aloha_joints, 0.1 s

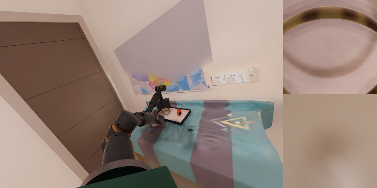R joints 117 -88 73 77 -8 -50 -157, 515 -419 -253, 54 1 -84, -2 -100 -2, 72. L joints -147 -47 70 -58 -22 105 -21, 463 889 29, 1 0 -100, 85 -53 1, 61. Base. Head 77 37. Camera 200 39 609, 11 94 -31, 90 -23 -38
[-2.559, -0.816, 1.227, -1.004, -0.381, 1.840, -0.369, 0.85, 2.044, -1.532, 1.265, 1.350, -0.138, -0.868, -2.733, 1.00, 0.000, 0.000, 0.000, 1.343, 0.645]

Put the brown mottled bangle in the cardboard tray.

[-2.551, -0.820, 1.228, -0.991, -0.381, 1.820, -0.366, 0.70, 2.044, -1.532, 1.265, 1.350, -0.138, -0.868, -2.733, 1.00, 0.000, 0.000, 0.001, 1.343, 0.646]
